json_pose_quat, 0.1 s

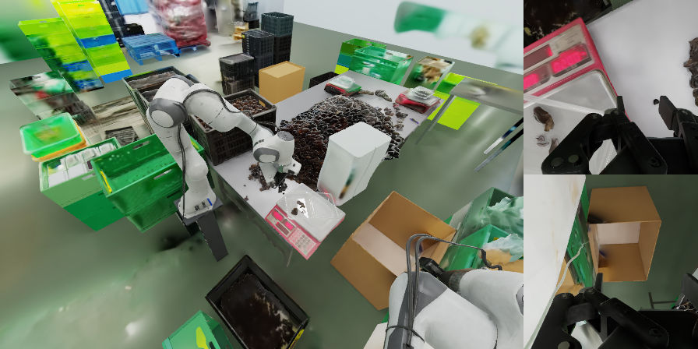R 345 -440 399, 48 2 -88, 0 100 2, 87. L 335 213 169, -2 1 -100, 36 93 0, 45. Camera -131 -254 994, 40 54 -74, 80 -60 0
{"right": {"position": [0.345, -0.440, 0.399], "rotation": [0.246, 0.001, 0.969, 0.012], "gripper": 0.087}, "left": {"position": [0.335, 0.213, 0.169], "rotation": [0.010, -0.183, -0.983, -0.003], "gripper": 0.045}}

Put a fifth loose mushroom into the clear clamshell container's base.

{"left": {"position": [0.335, 0.299, 0.146], "rotation": [-0.002, -0.105, -0.994, 0.002], "gripper": 0.044}}
